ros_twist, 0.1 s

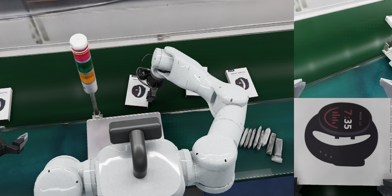R 512 -100 23, 10 24 -97, 97 -23 4, 79. L 254 401 258, 74 -33 -59, -41 -91 -1, 79. Camera -307 17 1288, 53 -7 -85, -12 -99 0

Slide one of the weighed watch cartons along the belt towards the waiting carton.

right_twist: {linear: {x: 0.023, y: 0.049, z: 0.004}, angular: {x: 0.06, y: 0.00, z: 0.24}}
right_gripper: {position: 0.079}
left_twist: {linear: {x: 0.000, y: 0.000, z: 0.000}, angular: {x: 0.00, y: 0.00, z: 0.00}}
left_gripper: {position: 0.079}
